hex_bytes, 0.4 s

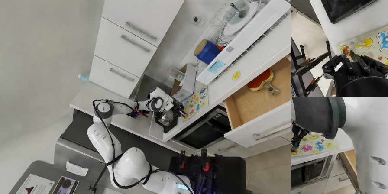R -345 538 1037, -24 97 6, 77 15 62, 26. Camera 567, -32 16 93, 46 89 0

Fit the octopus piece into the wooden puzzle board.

8197F2790800800800B38
